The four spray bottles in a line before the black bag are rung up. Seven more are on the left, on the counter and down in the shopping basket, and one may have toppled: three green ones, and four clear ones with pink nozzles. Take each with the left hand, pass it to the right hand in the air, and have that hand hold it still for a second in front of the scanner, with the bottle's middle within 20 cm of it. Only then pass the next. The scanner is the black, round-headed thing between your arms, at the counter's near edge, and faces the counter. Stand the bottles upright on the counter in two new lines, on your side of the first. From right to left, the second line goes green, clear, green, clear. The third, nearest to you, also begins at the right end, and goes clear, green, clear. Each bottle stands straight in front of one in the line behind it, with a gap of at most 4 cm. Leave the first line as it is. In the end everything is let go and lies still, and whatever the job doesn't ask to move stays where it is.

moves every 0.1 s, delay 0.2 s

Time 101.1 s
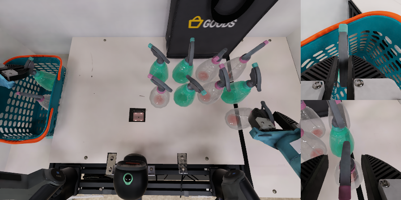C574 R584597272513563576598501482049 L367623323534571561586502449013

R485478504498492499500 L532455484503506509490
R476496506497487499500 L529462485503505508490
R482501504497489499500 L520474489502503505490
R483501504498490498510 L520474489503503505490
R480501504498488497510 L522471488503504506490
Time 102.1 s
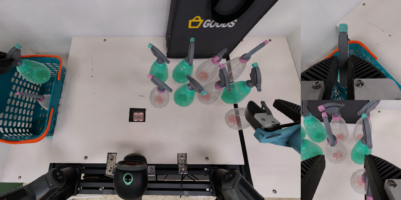C574 R570584275495565576600498508058 L386591314526571566575528440013

R485500503501490495500 L522474488503503506490
R485500502501490495500 L526480488503504504490
R483501501502489495500 L531484486502505503490
R479501500502487495500 L538484484502506503490
R485502500501490495500 L530487487502505503490
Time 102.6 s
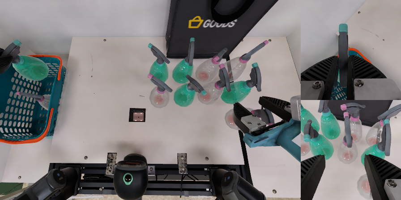C574 R561585275483566574596495526058 L396581309524570568568537437013

R483502499502490496500 L531493486501506501490
R481502499502489495500 L534499484500507500490
R478503498502487495500 L539502482499508500490
R484502498502490496500 L532502485499506500490
R485502498503491496500 L531502484499506499490
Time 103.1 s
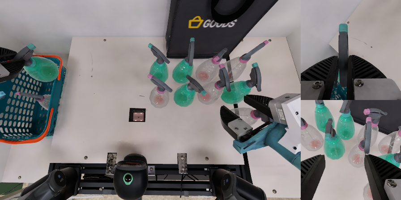C574 R552585275472566570590492544058 L410578304529569567561541432013

R483502497503490496500 L533503483498507499490
R479502496504488496500 L538503481498509499490
R485502497503491496500 L530502484499507499490
R485502497504491496500 L530503483499507499490
R484501497504490496500 L532504482498508498490
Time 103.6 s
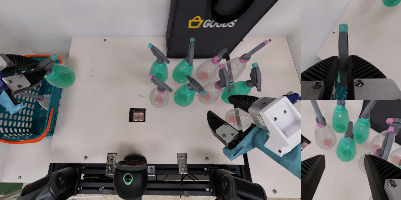C574 R543586273462565565581489558058 L425579298537569562552539424013

R481502496504488496500 L537504480498509498490
R486501497504491496500 L527502485499507499490
R486502497504491496500 L528502484499507499490
R484503497504490496500 L531503483499508498490
R481503497504488497500 L536504480498509498490
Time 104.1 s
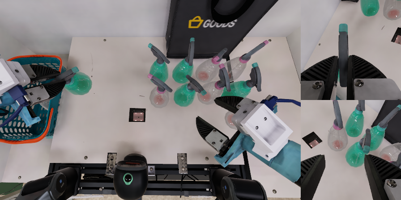C574 R534586270453565560570485570058 L438581291546569555543537417013

R487503499503492497500 L526502486499506498490
R485503499503491497500 L525501487500505498490
R482503498503490498500 L528502486500506498490
R479504497504488497500 L535502483500508498490
R485503499503491497500 L525501487500506498490
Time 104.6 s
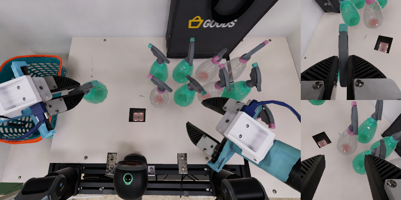C574 R527587268446564554557481580058 L452583283555570546532533411013

R484503499504491497500 L525501488500506498490
R483503499504490497500 L529502487500507498490
R479502498505488497500 L536502484500509497490
R485502500504491497500 L526501489501506498490
R483501499504491498500 L526501489500505498490
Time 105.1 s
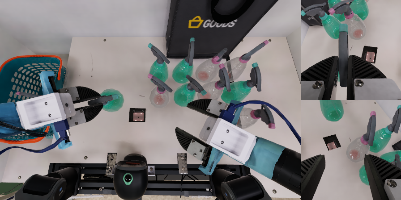C574 R518588265439565546543478588058 L465585276563569536520531407013

R482499500505491498500 L527502489500505497490
R481498500505491498500 L528502489500506497490
R484497501505492498500 L524503491500505498490
R490496503505495499500 L516501497
R492496504505496499500 L513501498499501498490
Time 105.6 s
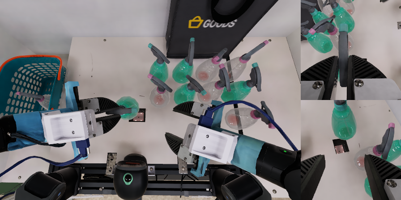C574 R511590263434566537529476593058 L477586269569567529509531405013

R492495504505496499500 L512501499499501499490
R492495503504497500500 L512502498499501499490
R493495503504497500500 L511501499499501498490
R493495504504498500500 L509501500
R493495504504498500500 L509501500499500499490
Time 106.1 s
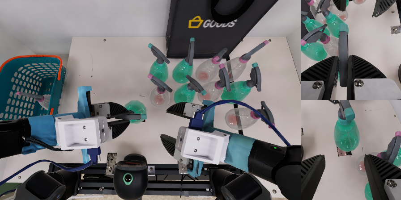C574 R507591262433566534522474594058 L482587266571566524504530405013

R493494504504498500500 L509501500499501499490
R494495504504498500500 L509500500
R496495504504499500500 L506499502
R498495505504500500500 L504498504
R498494506504500501500 L502498505
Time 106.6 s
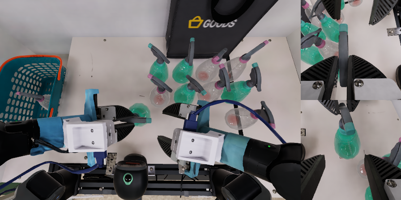C574 R505591261432566531518474595058 L485588264572566521501529404013

R499495506504501500500 L501498505
R499495506503501500500 L501498505
R499495505 L501498505
R500497503 L501498504
L501498503
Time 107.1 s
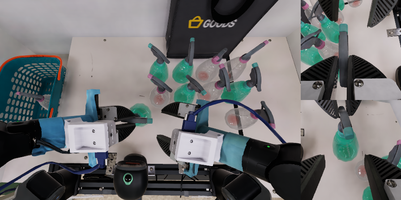C574 R505590262432566533517471594058 L486588264572566521502529404013

L501498502
L500498501
hold
hold
hold
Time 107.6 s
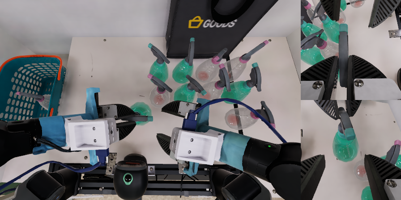C574 R505590262432565533518470594058 L486588265572566523503529404013

hold
R487505503499493499500
R474510506499488497500
R477508505499489497500
R476507504499489498500
R477506504499490498500
R478505503499490499500
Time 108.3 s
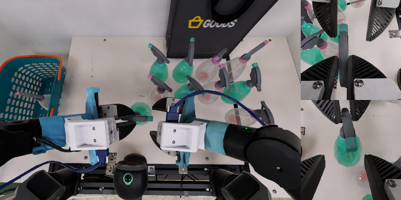C574 R499594265433569525507473596058 L486588265572566523503529404013

R481504502499493500500
R483503501499496500500
R485503501
R488502502
R492502502
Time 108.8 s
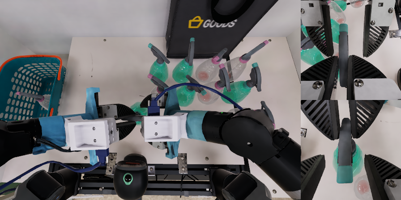C574 R491596267432571518497474596058 L486588265572566523503529404013

R492501502
R492501501
R492502502
R493502501
R496500501
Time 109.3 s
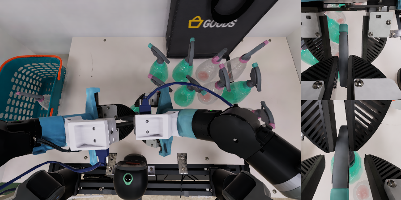C574 R487597267432571517497474596058 L486588265572566522503529404013

R498499500
R499499500500499501460
R500499500500499501460
R500500499500499501460
R500499499500500501469
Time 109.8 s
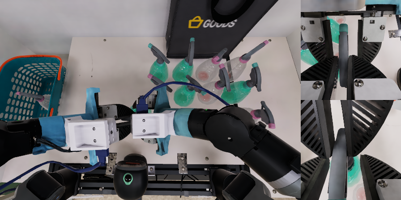C574 R486598268432571517497474596038 L486588265572566522503529404013

R500500499499500500469
R500500499499500500469
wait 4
L500501500500500500533
L500501500500500500533
L500501500500500500525
L500501500500500500506
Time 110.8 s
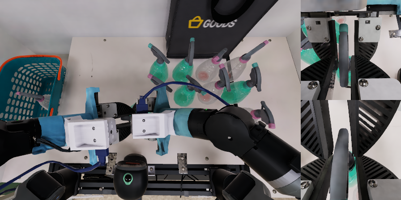C574 R486598268431571517497474596031 L486587265572566523503529404029

hold
hold
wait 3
L492492495500501500500
L485484491500503500500
L476474490501501500500
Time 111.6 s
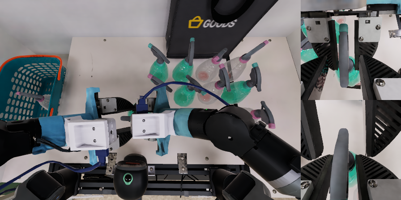C574 R486598268431571516496474597031 L486587265572566522503529404044

L472468493503500499500
L469466495503498499500
L470481498500491499500
L472496500497484499500
L472506505495478498500
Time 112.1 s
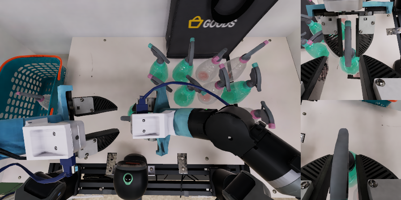C574 R486598268431571516496474597031 L476578263572565525505530405044

L470512509494475499500
L469512514495473499506
L469511516496472499506
L468510517497472498500
L467510517497472498500
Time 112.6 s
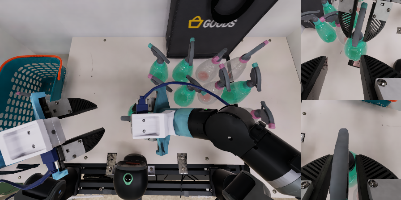C574 R486598268431571516496474597031 L465580264564566539532524408048

R507500498499505501490 L466510517497473498500
R515501496497510501490 L466510517497473498500
R525502493495517502490 L466510517498473498500
R532502492495521502490 L465510517498472497500
R536502492494523503490 L464509517498472497500
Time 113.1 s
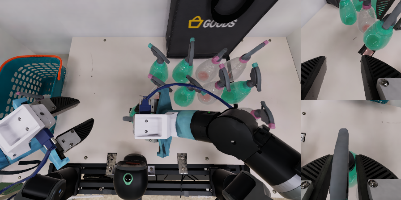C574 R488598267432571518502477597031 L453586270548568555563517424049

R537502492494524503490 L464509516498473497500
R537503495495524504490 L463509516499473497500
R538503498495525504490 L463509516499473497500
R538504503497524504490 L463509516499473497500
R538504506497525503490 L463508516499473497500
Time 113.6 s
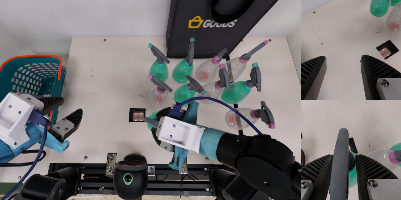C574 R503599263439573533533486593031 L440592275529570565586511451049

R538504508498525503490 L462508516499473497500
R538504508498525503490 L462509516499473497500
R539505507498525502490 L463511516498474498500
R539506506498525502490 L463512515498474498500
R539507505498525502490 L463512515498474498500
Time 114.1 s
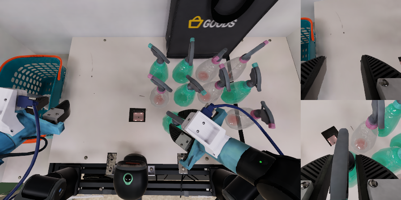C574 R518600266451572549564492577031 L426596280507572569599505485049

R539507504498524502490 L463511515498474498500
R538506503498523502490 L463511514499474498500
R537505502498523502490 L464510514499474498500
R537506504499524501490 L464509515500474498500
R536507506499524501490 L465509515500474498500
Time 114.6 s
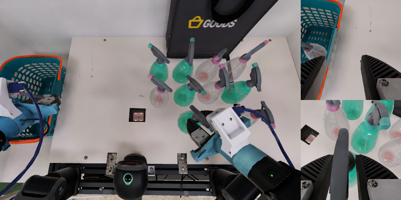C574 R533602268468573560586496550031 L412602284486576563598501521049

R536508508500524501490 L465508516500475499500
R535509509501523501490 L465508516501475499500
R536509509502523501490 L465507515501475499500
R537509507503523501490 L465508514501475499500
R533507505503520501490 L466509513500475499500
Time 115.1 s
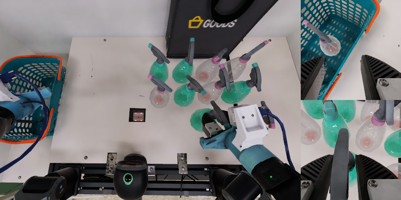C574 R547604271489573567598498518031 L399609288467580550584500555049

R530507503503517501490 L465511511499474500500
R519504501502511500490 L465512510499474500500
R510503500501505500490 L465511509499474501500
R505502499 L475506506500482501500
R502502499 L478505505500484501500
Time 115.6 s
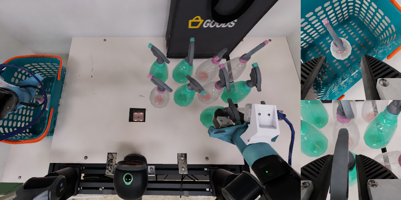C574 R558606273505572570600500493031 L387615292455582535560499580049

R501502499 L479505505499485501500
R500502499 L478505505499485502500
L482504504499488502500
L484502503500490502500
L486502502500492502500
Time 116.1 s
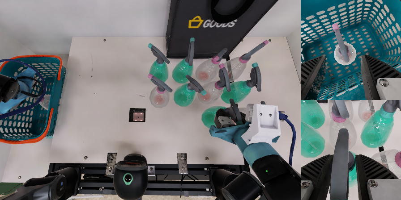C574 R559606273506572569600499492031 L379618295449583524541499591049

L486501502500492502500
L486501502499493503500
L486501502499492503500
L487501502499493503500
L489500501500495502500
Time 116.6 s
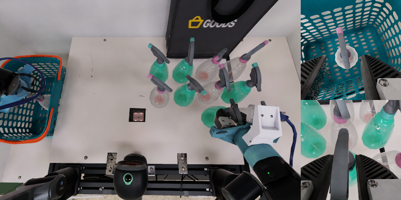C574 R559606273505571571600500492031 L376621296448583518530499595049

L491498501500497502500
L493497501
L494497501
L495497501
L495498500
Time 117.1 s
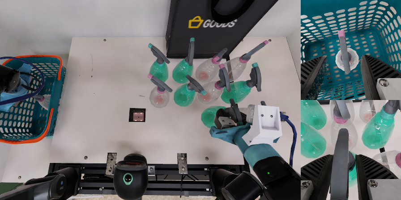C574 R559606273505571571600500492031 L374621296447583515526499597049

L496498500
L497498500
L498499500
hold
hold
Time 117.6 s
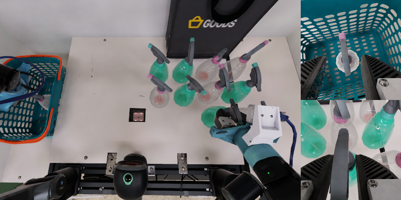C574 R559606273505571571600500492031 L373621296445582515525500597049

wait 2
R499504500 L498511501
R498507500 L496520502
R498507500 L495524502
R499505502 L497523503
R499504502 L498520503
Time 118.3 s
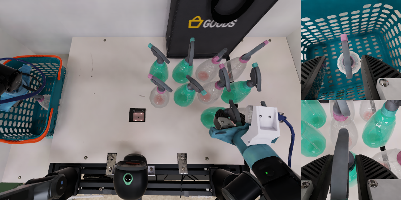C574 R559607273505571570600501492031 L371624296444582513524501597049

R499503502 L499517503501500500500
R500503502 L499515503
R500502502 L500512502
R500502502 L501510502
R500501502 L501510501
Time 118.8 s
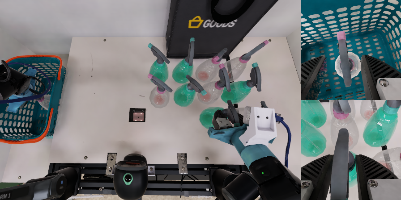C574 R558608273504571571600502492031 L370631296444582513523501597049

L500511501
L500511501
L501508501
L502506501
L503504500
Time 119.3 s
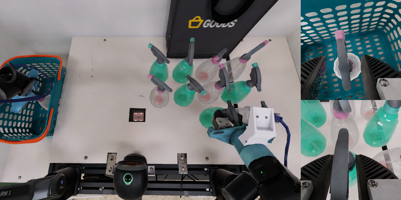C574 R558609273505571571600501492031 L369634297443581513523501597049

L503503500
R499500500501500499519 L503503500500501499460
R500500500500500500519 L503503500500501499460
R501501499500500500517 L503503500500501499465
R503502498 L502502500500501499484
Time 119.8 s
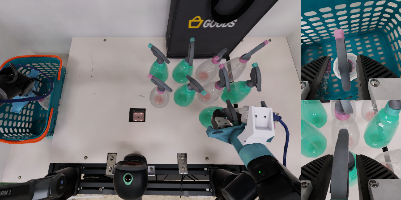C574 R558608274504570571600501493039 L369634297444581513523500597026

R500502498 L502502500500501499489
R500502498 L502502500500501499489
L501501499500501499489
hold
hold
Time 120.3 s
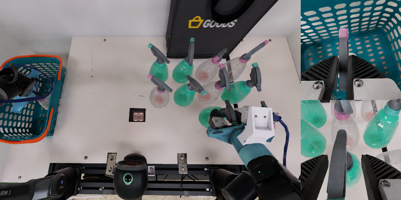C574 R558609273505570571600500493049 L369634297444582513523500597012

hold
hold
hold
hold
hold
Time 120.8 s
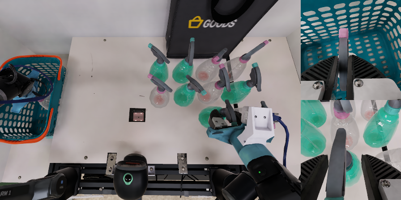C574 R558609273505570571600500493049 L369634297444582514525500597012

R500491501 L500489499500497499490
R500482500500501500500 L499478498500494498490
R499471500 L503458498500500500490
R500463500 L505438497499507504490
R504459499500502500500 L508434496499516508490
R507456498500505500500 L513439496498521510490
R501454500499500499500 L516446496498523511490
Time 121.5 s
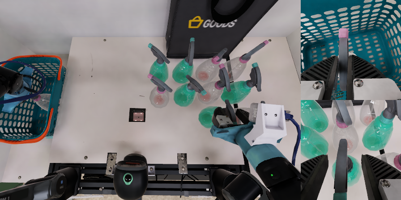C574 R558600273505570571600501492049 L371624295446583514527500596012

R495452501499495498500 L517450494497524511490
R482468503499485497510 L517452493497524511490
R475485504499480496510 L518452493497524511490
R473498503500479496505 L519453492497524511490
R471499504501479497500 L519454492498523511490
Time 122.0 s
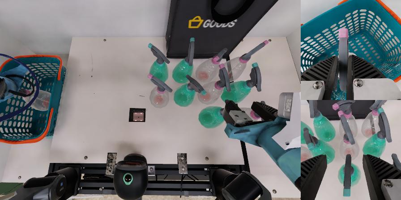C574 R556583274500569572600500499056 L379605294445577531557507582012

R472498503502480498500 L519456491498523511490
R473500502502480498500 L520457491498523510490
R473501500502480497500 L522458492499524510490
R473502499503480497500 L523458492500524510490
R474502498503481498500 L527462492500524508490
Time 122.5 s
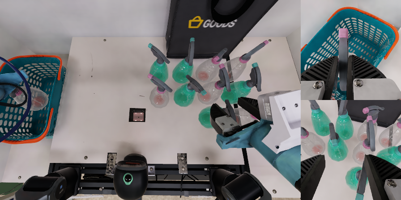C574 R546583274483568571596496527059 L388590291449572547579519558012

R474502497504481498500 L529466492500524507490
R474501495504481499500 L533473491500524505490
R474501495505481499500 L535479491500524504490
R475500494505481499500 L537485491500524503490
R475500494505481499500 L537488491500523503490
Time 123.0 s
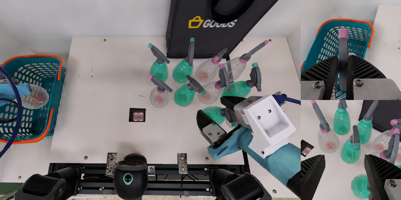C574 R536584272467566567585491552059 L401581288463570561593527526012

R475499493505481500500 L538492490500523502490
R474499493506481500500 L538494489499523502490
R474499493506481500500 L538496488499524502490
R475500493506481500500 L539496488499524502490
R476501494505481500500 L539496489499524502490
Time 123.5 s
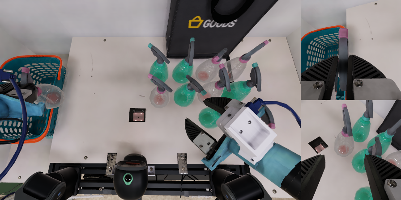C574 R526585269450563560568485572059 L418579285484571569596529493012

R476503494504481500500 L540496489500524501490
R476505493503481499500 L540496489500524501490
R476506491503481499500 L541496489501525501490
R476507490502480499500 L543495490501525501490
R476508489502480500500 L544494491502525500490
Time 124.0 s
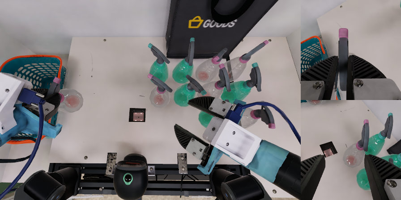C574 R517585267437558551547476585059 L434582280506574567587529460012

R478507490502481500500 L544494490502525500490
R479507490502482500500 L545496491502525500490
R482506491501484500500 L546497490501525501490
R484505492500486500500 L546498490501525501490
R488504493499490501500 L532496494501517500490
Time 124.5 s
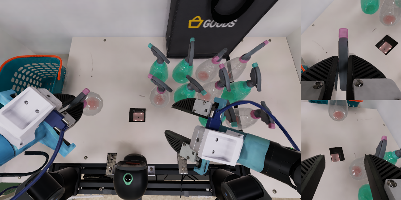C574 R510587264427556538525469592059 L451582275528575560567529432012

R492502495498494501500 L532494495502517499490
R495501496498497501500 L537493493502519499490
R496502496497498501500 L531492495503516499490
R497502496497498501500 L534492494503517499490
R497502496497498501500 L536493494502518500490
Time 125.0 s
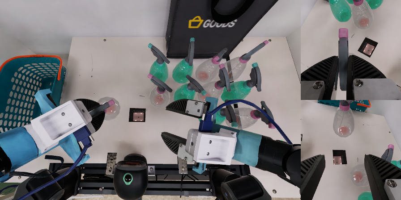C574 R507587263424556533516467593059 L465586270541577548546528416012

R497501497497499501500 L532492495502516499490
R498501498 L530492495502515499490
L528492496503513499490
L527492496503512499490
L523491497503511498490
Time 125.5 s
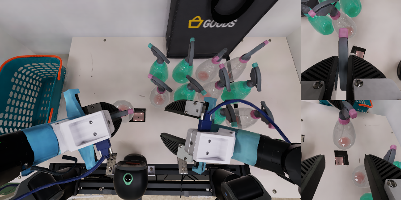C574 R507588263423556531515469594059 L476588267549579537526528408012

L517490499502507498490
L515490499502506498490
L514490500502505498490
L514491499502506498490
L514491499503506498490
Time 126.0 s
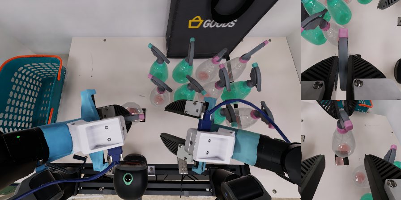C574 R506588263423556531515469594059 L483588265553579531515528405012

L514491499503506498490
L514490500502505498490
L511490501502504498490
L508490501502503498490
L506490501502502499490
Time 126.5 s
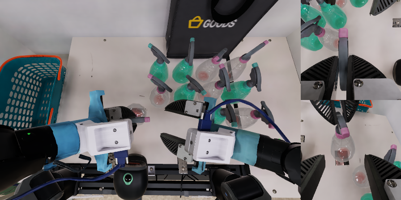C574 R506588263423556531515469594059 L486589264555579528509528404012

L505490502
L505490502
L504491502
L502493501
L500497501
